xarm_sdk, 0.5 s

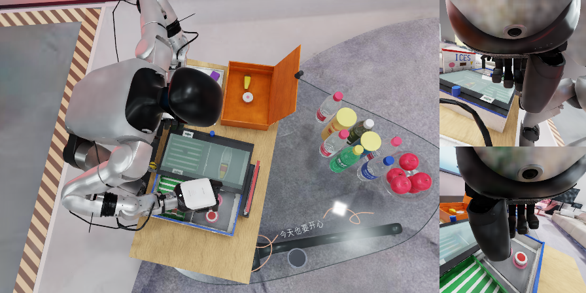R 173 -154 267, 14 5 -99, 84 52 15, 45, tips 7 83 206, -10 179 199, -14 78 131, -32 79 122, -52 87 115. L -14 37 287, -58 -30 -76, -9 95 -30, 29, tips -57 -95 195, -71 -170 185, -50 -79 119, -66 -79 108, -83 -83 96. Camera 234 -315 1457, -4 27 -96, 99 16 0
right.set_servo_cartesian([173.2, -154.2, 267.4, 171.6, 1.8, 121.7])
right.set_gripper_position(357)
right.move_thumb(6.6, 83.0, 206.3)
right.move_index(-10.0, 178.6, 199.2)
right.move_middle(-14.3, 78.3, 130.8)
right.move_ring(-31.7, 79.5, 121.8)
right.move_little(-51.5, 87.2, 115.5)
left.set_servo_cartesian([-13.8, 36.9, 287.5, -158.6, -35.1, 173.0])
left.set_gripper_position(236)
left.move_thumb(-56.7, -94.5, 194.9)
left.move_index(-70.5, -170.4, 185.5)
left.move_middle(-49.6, -79.1, 119.0)
left.move_ring(-65.6, -78.5, 108.1)
left.move_little(-83.3, -83.5, 95.8)

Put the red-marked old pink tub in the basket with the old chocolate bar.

right.set_servo_cartesian([193.5, -184.4, 254.6, 172.8, -2.8, 111.7])
right.set_gripper_position(501)
right.move_thumb(7.1, 78.6, 204.7)
right.move_index(-10.0, 183.7, 198.7)
right.move_little(-51.5, 87.2, 115.2)
left.set_servo_cartesian([-13.7, 36.7, 287.5, -158.5, -35.1, 173.0])
left.set_gripper_position(240)
left.move_thumb(-57.0, -94.8, 194.9)
left.move_index(-70.5, -170.5, 185.5)
left.move_middle(-49.6, -79.1, 118.9)
